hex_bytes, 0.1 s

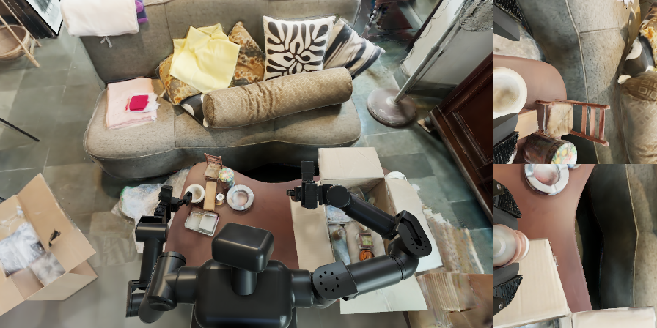R 229 1118 426, 0 92 40, 100 1 -3, 42. L -343 1276 503, 13 59 79, 98 3 -19, 82. Camera 1491, 0 89 45, 100 0 0

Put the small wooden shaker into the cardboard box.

7DA84B7D87F28057F4AEB800800800800800800000
